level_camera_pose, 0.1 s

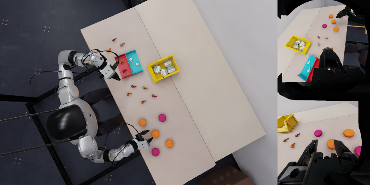R 65 994 -163, 79 44 43, 40 18 -90, 44. L -105 877 145, 64 57 -51, -70 17 -69, 0. Camera 1077, 0 100 8, 100 0 0
R516748209579544543540518410044 L474719286564557449430517431000

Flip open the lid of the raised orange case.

R517751209580551530528512405069
